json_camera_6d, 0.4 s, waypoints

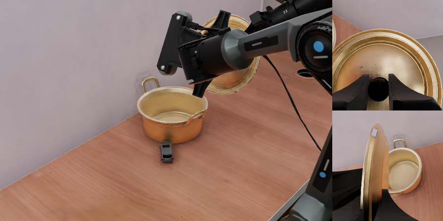R 157 -138 922, -75 40 52, 58 3 81, 10. L 101 -118 928, 22 -16 96, 30 -93 -22, 23. Camera 615, -2 -85 -53
{"right": {"position": [0.157, -0.138, 0.922], "rotation": [-0.314, -0.914, 0.257, 0.583, 0.028, 0.812], "gripper": 0.010}, "left": {"position": [0.101, -0.118, 0.928], "rotation": [-0.929, -0.335, 0.160, 0.297, -0.929, -0.223], "gripper": 0.023}}

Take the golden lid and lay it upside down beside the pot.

{"right": {"position": [0.157, -0.136, 0.922], "rotation": [-0.323, -0.911, 0.257, 0.581, 0.024, 0.814], "gripper": 0.000}, "left": {"position": [0.101, -0.118, 0.927], "rotation": [-0.925, -0.340, 0.169, 0.301, -0.927, -0.222], "gripper": 0.055}}
